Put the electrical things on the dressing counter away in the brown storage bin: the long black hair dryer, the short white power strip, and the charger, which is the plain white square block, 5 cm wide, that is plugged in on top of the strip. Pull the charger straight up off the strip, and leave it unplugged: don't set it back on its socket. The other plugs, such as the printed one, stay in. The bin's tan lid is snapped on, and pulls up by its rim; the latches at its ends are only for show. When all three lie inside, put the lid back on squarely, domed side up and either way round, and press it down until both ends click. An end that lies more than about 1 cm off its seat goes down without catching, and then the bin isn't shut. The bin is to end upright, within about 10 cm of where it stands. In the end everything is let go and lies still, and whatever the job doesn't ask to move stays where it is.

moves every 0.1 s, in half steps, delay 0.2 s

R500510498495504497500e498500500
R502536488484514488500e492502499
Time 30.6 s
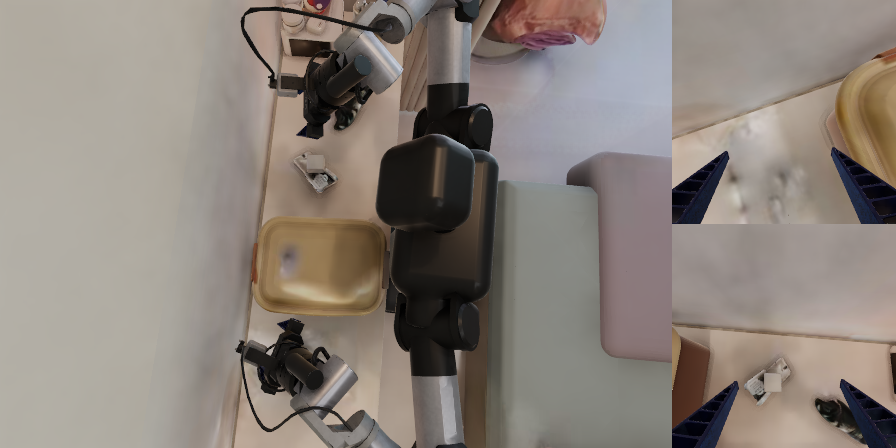C580 R479726357444583501498497600104e555679403 L461757221448583521539501592104e545703165

R505568477468528474500e482502498
R510596472456544462500e475506497
R514614472449560452500e469510498
R518624471446574447500e467512498
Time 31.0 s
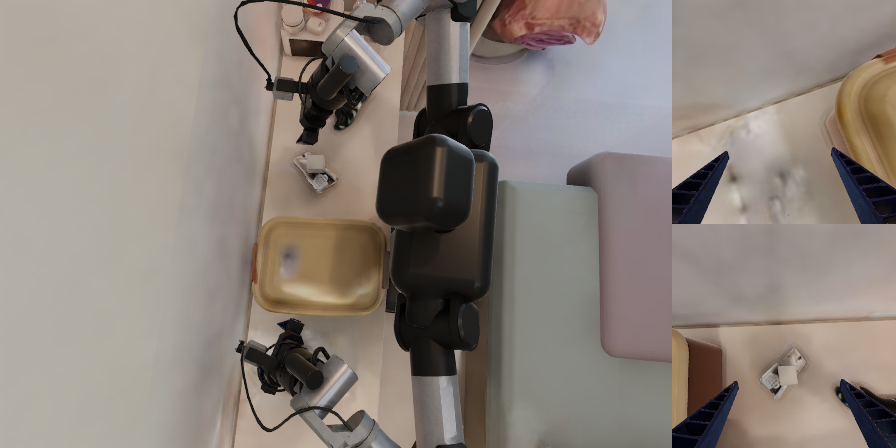C580 R480735353454589495514513598104e553679403 L461757221448583521539501592104e545703165

R519628479450584444500e467516498
R517626492458590445500e468518500
R516620502466592446500e470520500
R516610512475586451500e474520500
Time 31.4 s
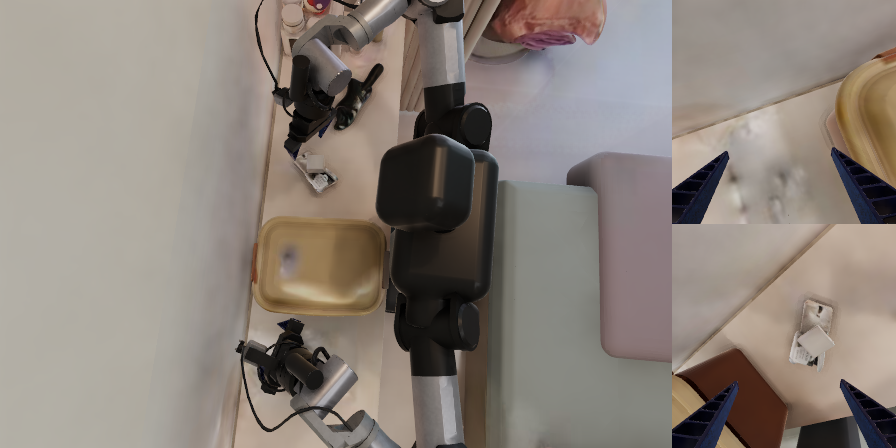C580 R483760347481595477570530565104e547682402 L461757221448583521539501592104e545703165

R515594520482576458500e478518501
R513574522490558469500e486516502
R508546517496534482500e492510501
R503518508499514492500e496504501
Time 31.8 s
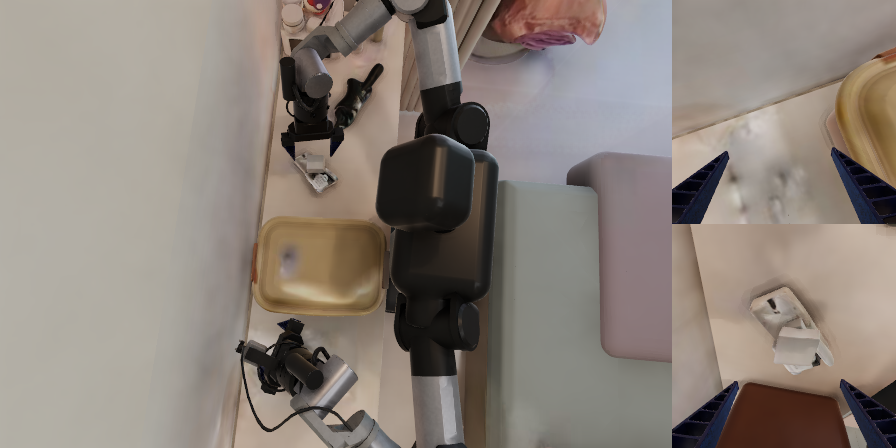C580 R486780348495594466599509510104e541686402 L461757221448583521539501592104e545703165

R501504504
hold
hold
hold
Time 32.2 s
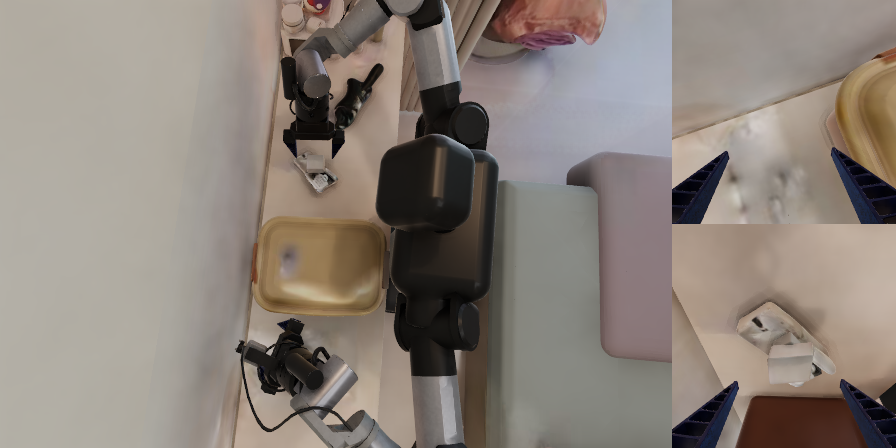C580 R487784350497594466600503499104e540687402 L461757221448583521539501592104e545703165

R499520494e490504497
R500554484e471512492
R505562481e466516490
R511536490e483510496
R504510497
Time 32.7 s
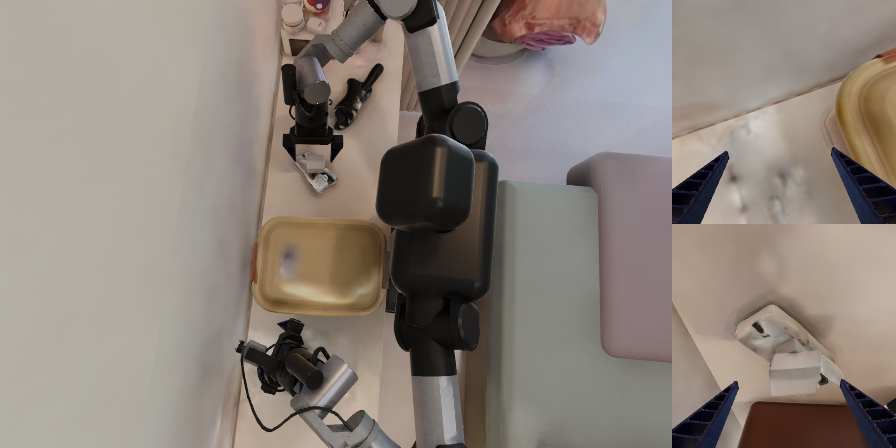C580 R486790348496594466600504499104e537688402 L461757221448583521539501592104e545703165

hold
hold
hold
R500500498498498500460 L502488502500500500460
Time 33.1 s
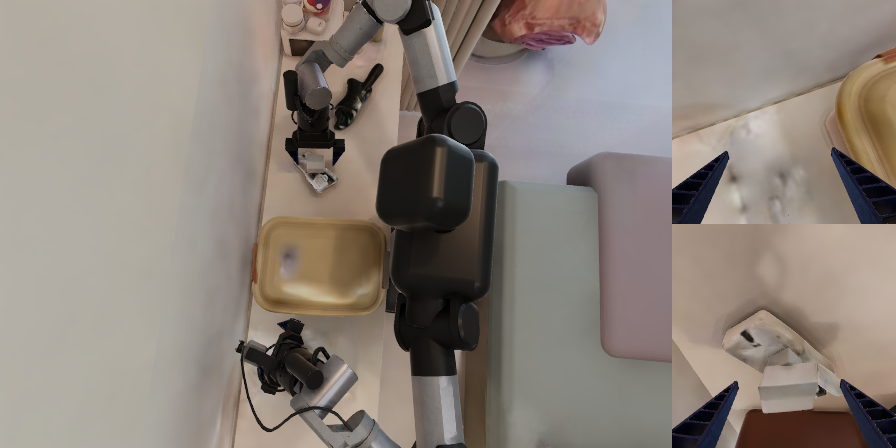C580 R487793347497594466600503499104e536689401 L461757221448583521539501592104e545703165

R500500498498498500460 L507478505500500498460
R500500500500500500460 L505470507500500500460
R500500500500500500460 L505468505500500500460
R500500500500500500460 L505468505502500500460
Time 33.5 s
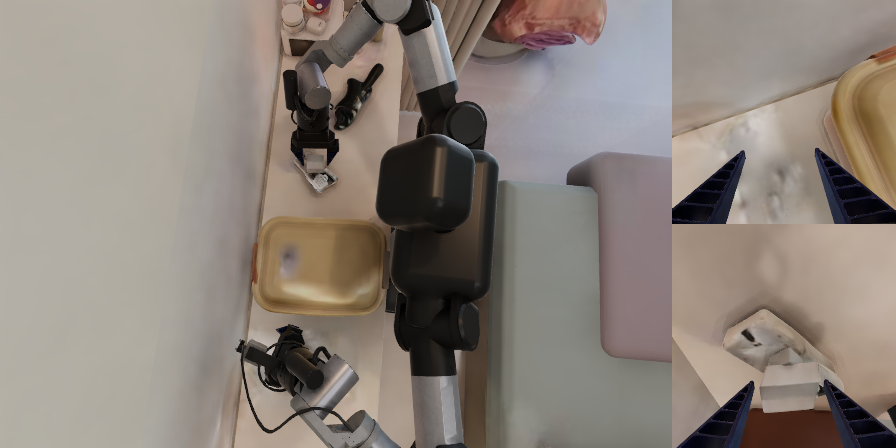C580 R487793347497594465600503499066e536689401 L463755222449584521538500592065e545703166

R500500500500500500460 L503468506502502500460
R500500500500500500460 L505470505500502500472
R500500500500500500460 L503476504500500500489
L508484513501500496500
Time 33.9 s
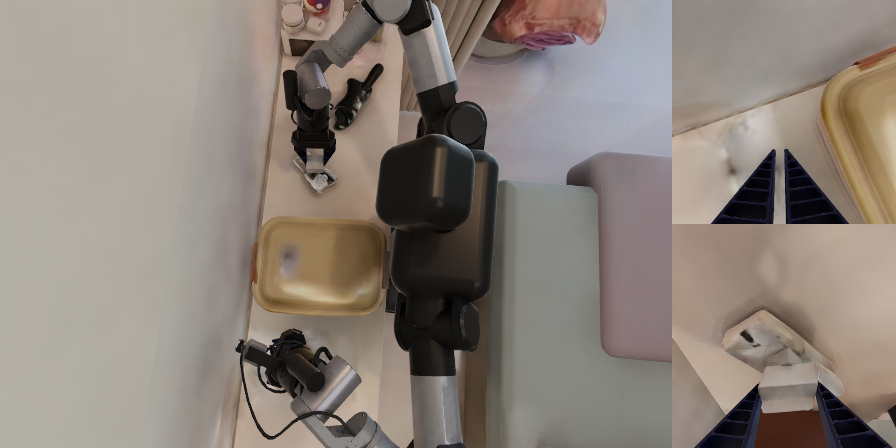C580 R487793347497594465600503499052e535689401 L464749223450584522539499592006e544702166

L511488521503502492500
L513490524503504492500
L513490524503502492500
L513490524503502492500
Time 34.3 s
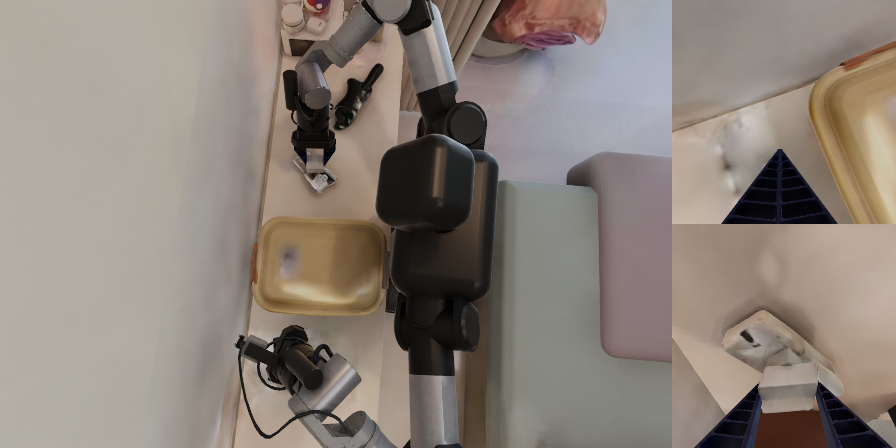C580 R487793347497594465600503499052e535689401 L466746226454586524540496592000e541699167

L511490525503504492500
L511492521501502492500
L513492520501502492500
L513492524503502492500
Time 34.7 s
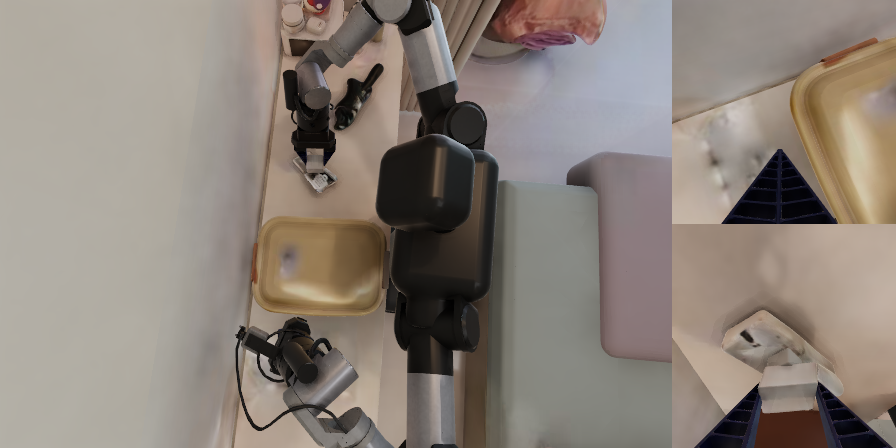C580 R487793347497594465600503499052e535689401 L469745231461588526541492591000e538696168

L513492524503502490500
L513492524503504490500
L513494524503502492500
L511494523503502492500
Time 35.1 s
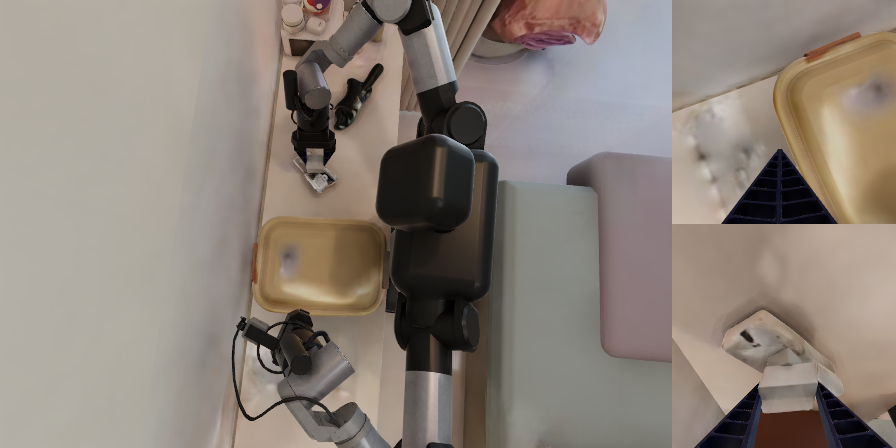C580 R487793347497594465600503499052e535689401 L472743236468590528542487590000e535692170

L511494521503502492500
L506496513
L506496511501502496500
L508496515503502494500
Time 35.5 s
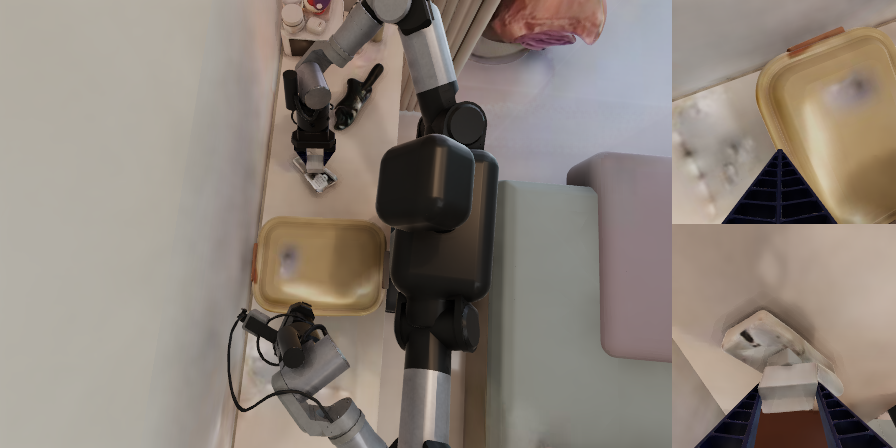C580 R487793347497594465600503499052e535689401 L475743240473592530542483589000e533689172

L506496515501502494500
L506498513501502496500
L506498511501502496500
L508498511
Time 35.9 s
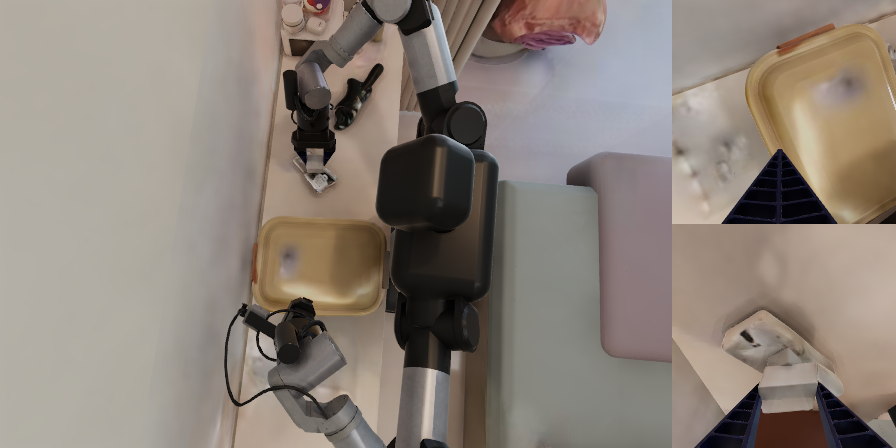C580 R487793347497594465600503499052e535689401 L476742243478592532543480588000e531687173

L505498509501500496500
L505498509
L503498508501502496500
L505498509
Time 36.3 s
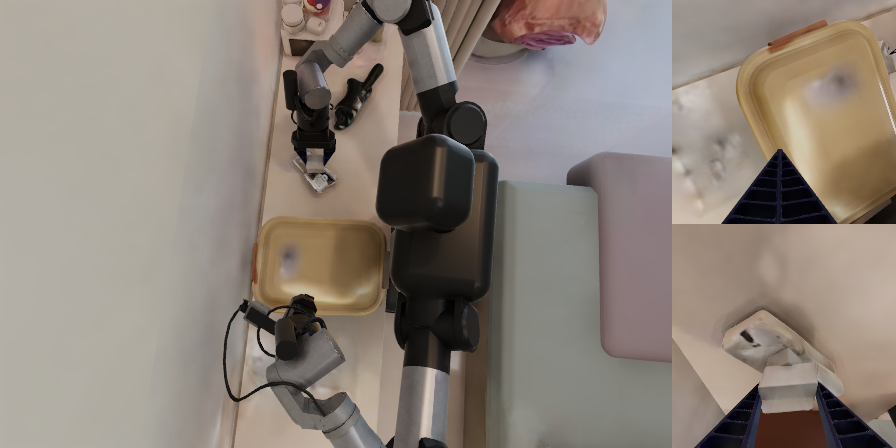C580 R487793347497594465600503499052e535689401 L478742245480592533543478588000e530686174

L503500506
L503500506502500498500
L505498507
L505500507501500496500
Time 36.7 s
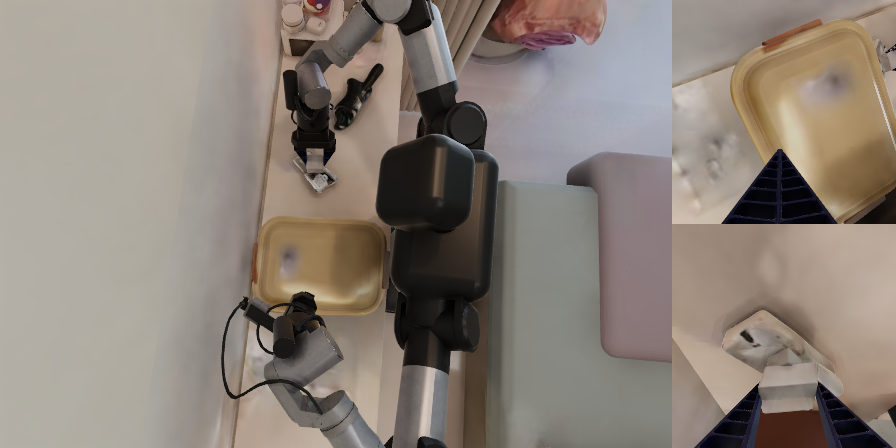C580 R487793347497594465600503499052e535689401 L479741246482592534543477587000e529685175

L505500507
L503500506499500496500
L503500506
L503500506501500496500
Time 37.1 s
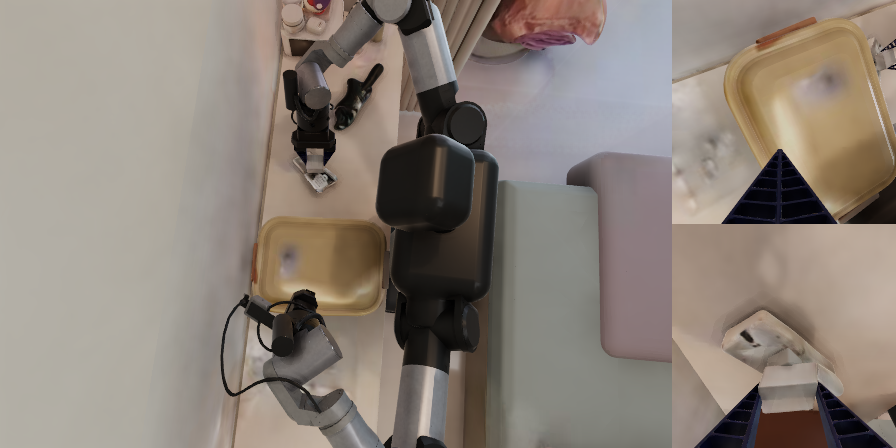C580 R487793347497594465600503499052e535689401 L480741248484593534543475587000e529684175

L505500505
L503500504
hold
hold
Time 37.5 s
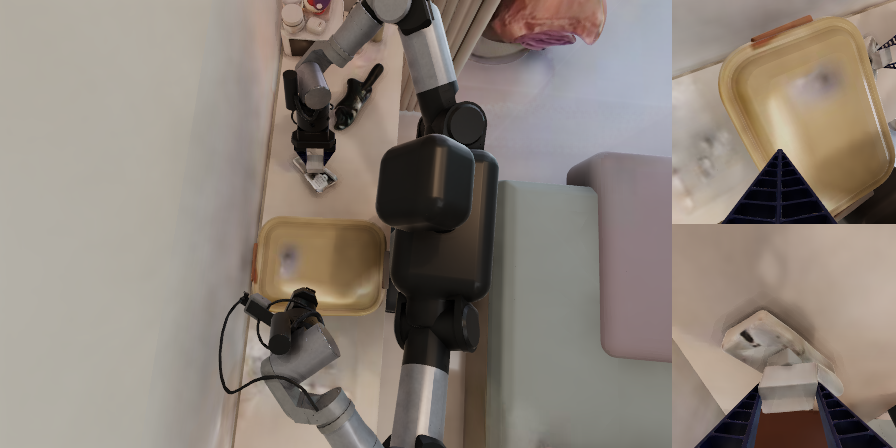C580 R487793347497594465600503499052e535689401 L480741249486593535543474587000e528683176

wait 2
L500500500e500500500
L495496497502494500500e504502497
L491492491504488501500e509508493
L486486486508480503500e516516486
L483484482510476503500e520522483
L481484482514472500500e520526481
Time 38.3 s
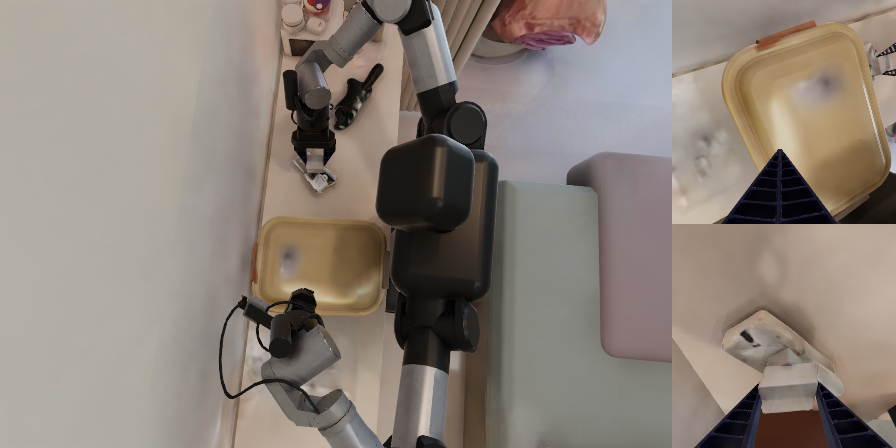C580 R487793347497594465600503499052e535689401 L479740248484592536537472589000e529684175

L480482485516468500500e518534481
L478480487520466499500e515544480
L479482493524466497500e507554479
L480484503527468494500e500562482
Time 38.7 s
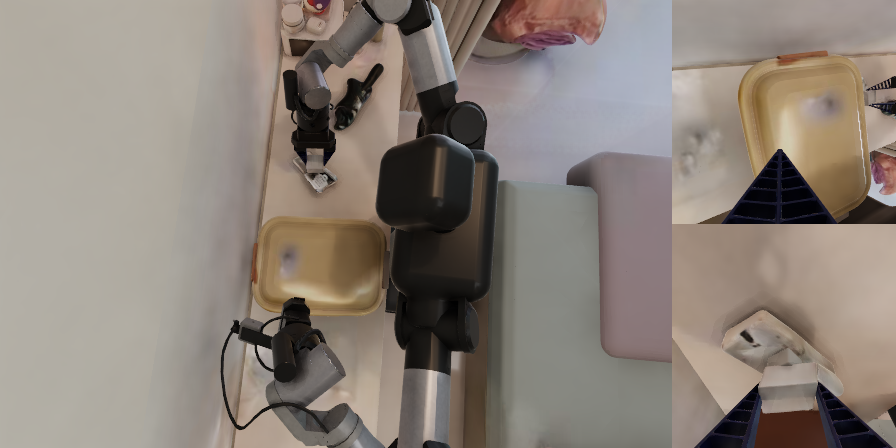C580 R487793347497594465600503499052e535689401 L475736244476588541517462591000e533690171

L480486513531470492500e492566487
L481488525533474489500e481570493
L485490538532478485500e468570500
L489492552532482482500e455568510
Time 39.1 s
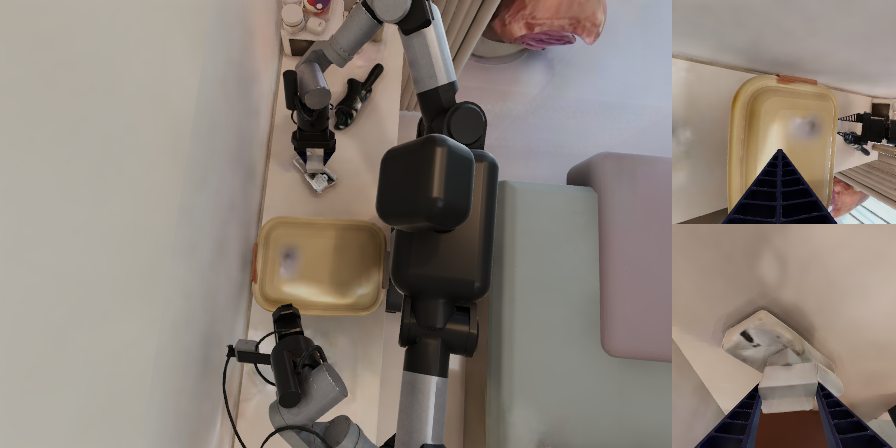C580 R487793347497594465600503499052e535689401 L471734246469580552493444582000e532703168

L493492568532488480500e444566520
L499490581528494480500e435560529
L507488592523498479500e427548540
L516488599519502477500e422538549
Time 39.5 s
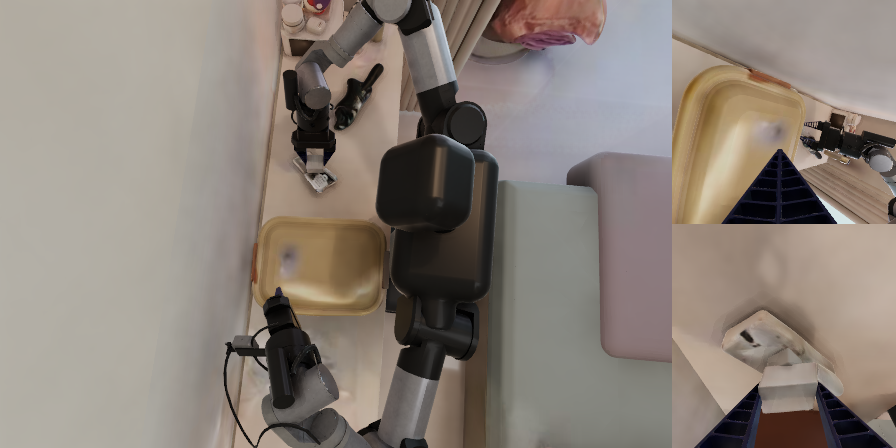C580 R487793347497594465600503499052e535689401 L469732257473571565474429566000e523716171

L525488606513506480500e419526558
L533488607507510481500e420514565
L543488605504512483500e423502571
L548490598498512486500e429494572
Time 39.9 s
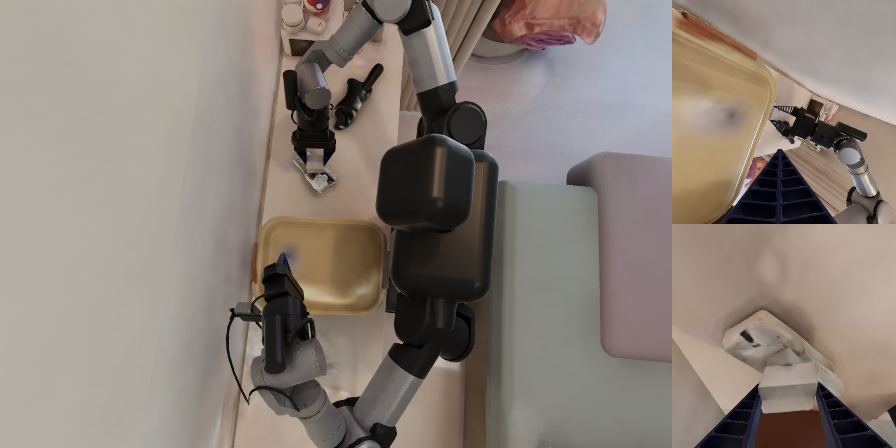C580 R487793347497594465600503499052e535689401 L473730277484566574462427557000e508724181

L553494592494512489500e437484573
L554498583493512491500e445478572
L552502572491510493500e455476567
L549504560490510497500e462474562
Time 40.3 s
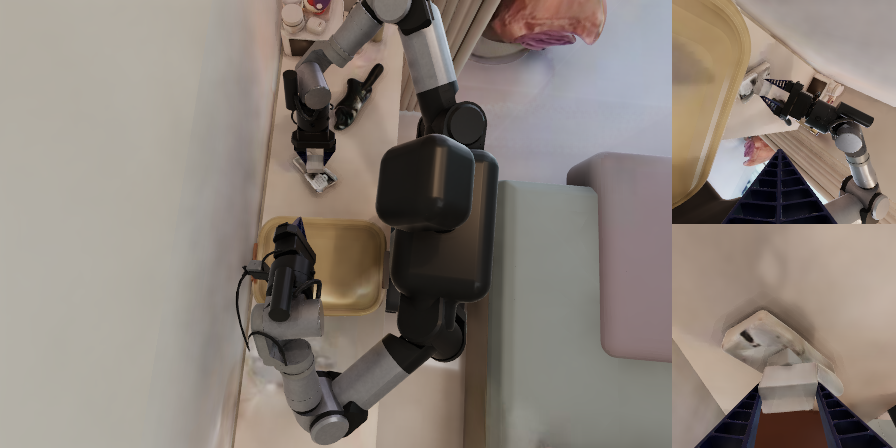C580 R487793347497594465600503499052e535689401 L483729297497568574458432561000e494723195

L543504549490508499500e471474554
L535506538490506499500e478476545
L526506527492504501500e486482532
L512504514e493490519
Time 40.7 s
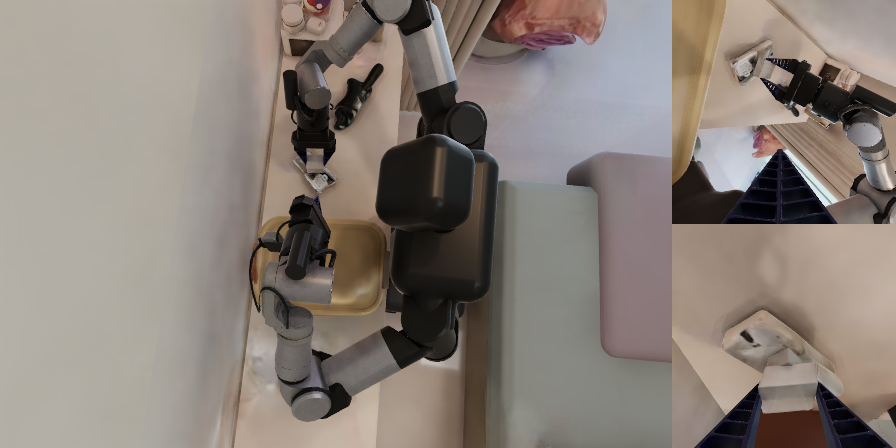C580 R487793347497594465600503499052e535689401 L492729308503572569459438567000e487718206

L505500505e497496508
hold
hold
hold
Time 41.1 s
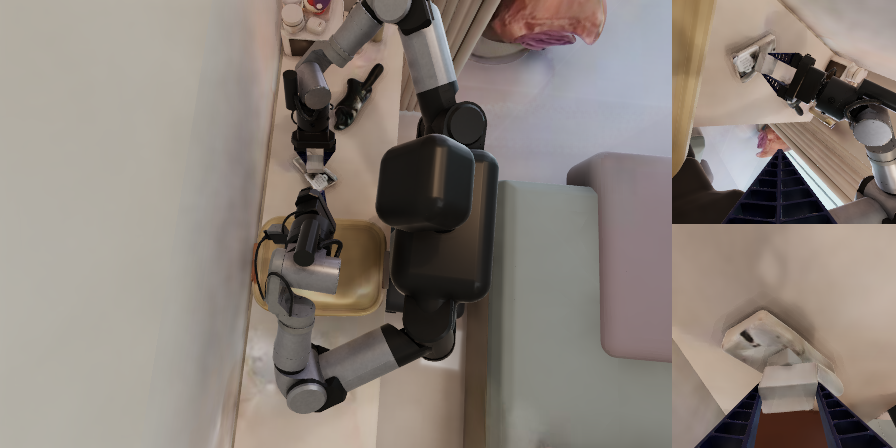C580 R487793347497594465600503499052e535689401 L494730311504574567460439569000e485717211

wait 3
L497508510500502498500e497504508
L491532536495506497500e490510532
L483566565491510495500e484518559
L481606585485514496500e483524583
L485644593478516501500e487528597
L491670584471518508500e494528606
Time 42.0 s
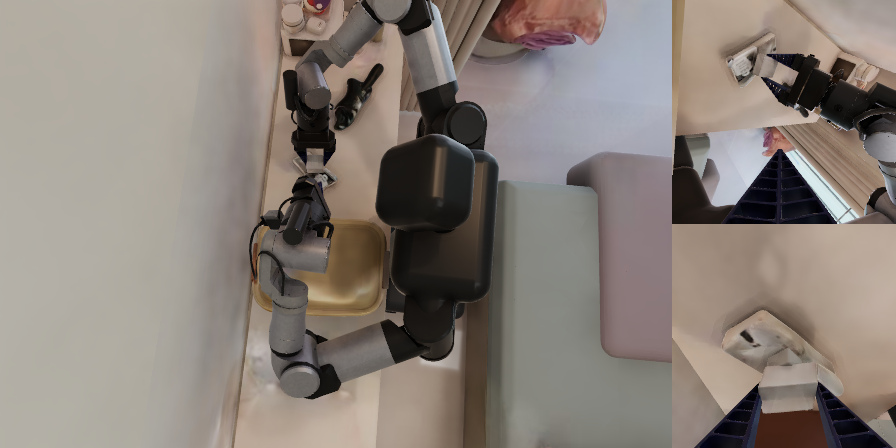C580 R487793347497594465600503499052e535689401 L492740321509577564464443574000e483719219

L497680565468520515500e502524603
L498670545470522518500e508520590
L497636523474518518500e512516569
L495584509484510512500e508510543
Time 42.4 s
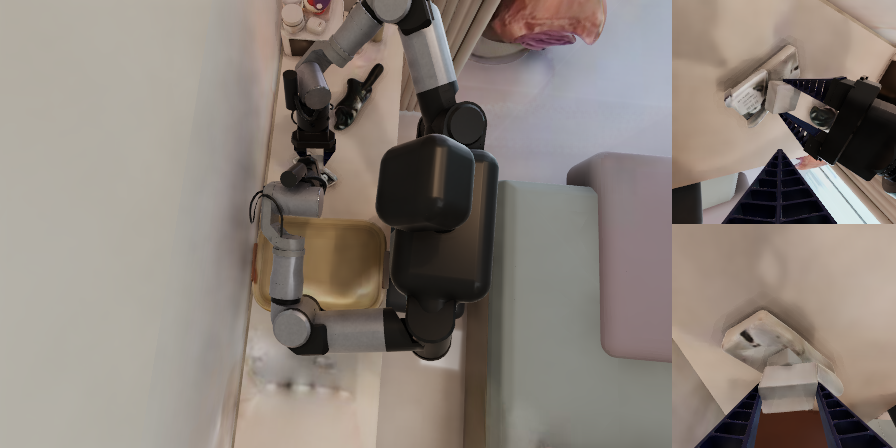C580 R487793347497594465600503499052e535689401 L491773336510588546480456588000e482724239

L496532503495504505500e504502516
L496506501
hold
hold
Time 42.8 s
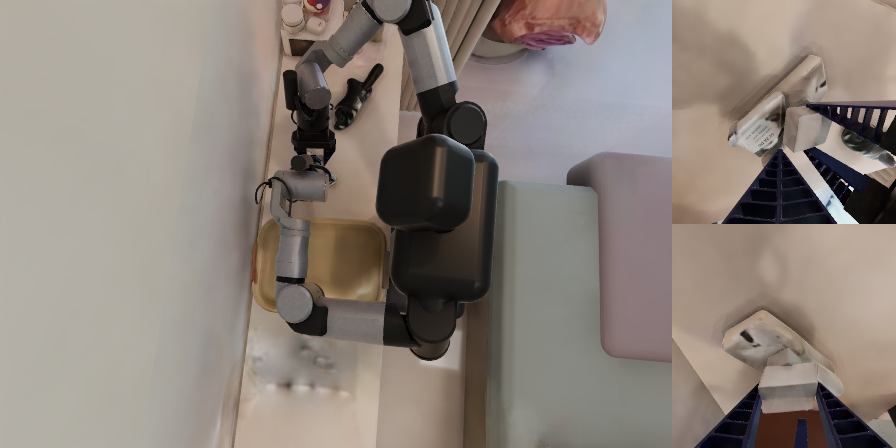C580 R487793347497594465600503499052e535689401 L490788338506593537489464593000e484726247

hold
L498502500
L498506498
L498508498
L498508498
L498510498
L500508498
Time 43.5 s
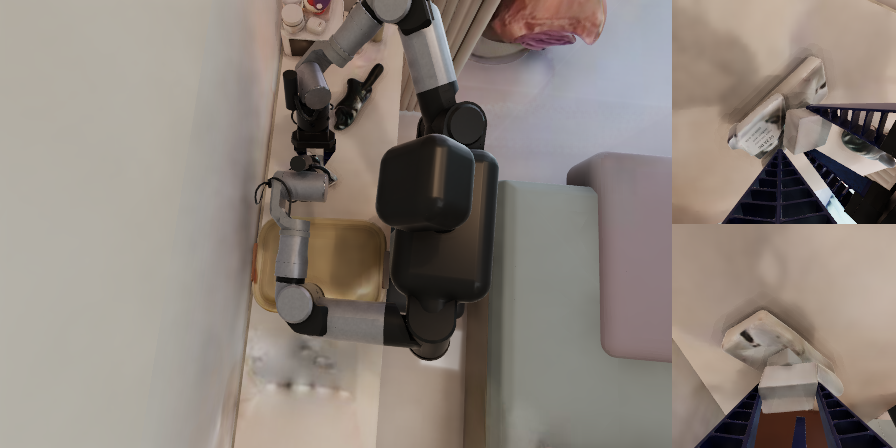C580 R487793347497594465600503499052e535689401 L490789338506593537489464593000e484726247

L500508498
L500508500
L500510498
L500510498
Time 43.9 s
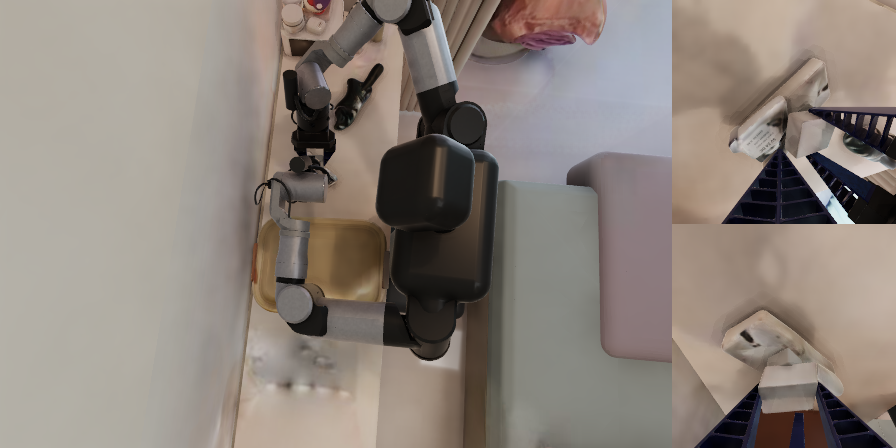C580 R487793347497594465600503499052e535689401 L490790338506593537489464593000e484727247

L500512498
L500508500
L502508500
L502508500
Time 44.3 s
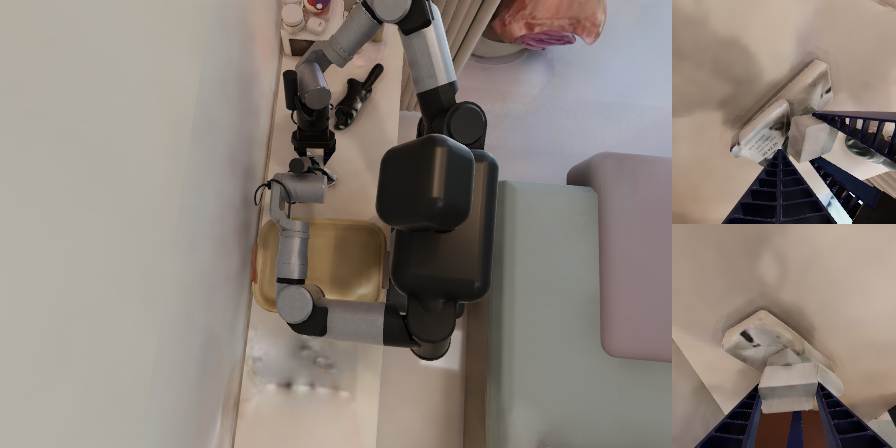C580 R487793347497594465600503499052e535689401 L489791338506593537489464593000e484727246

L502510500
L502510500
L502508500
L502508500
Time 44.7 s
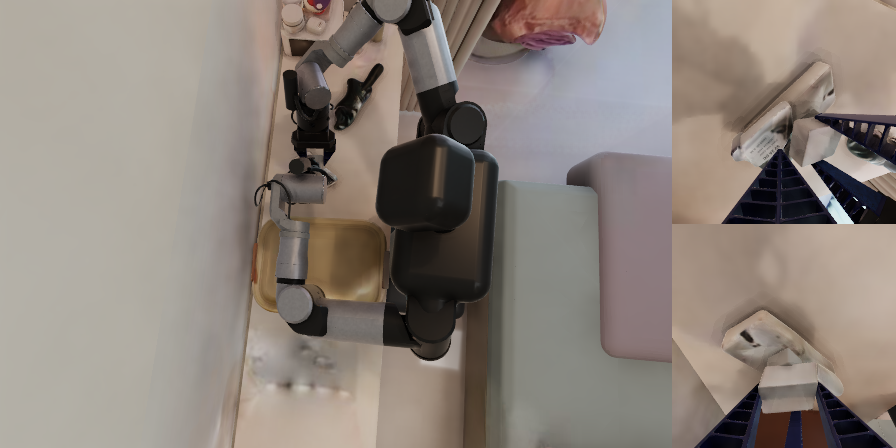C580 R487793347497594465600503499052e535689401 L489792338506593537489464593000e484728246

L502510500
L502512500
L502510500
L502510500
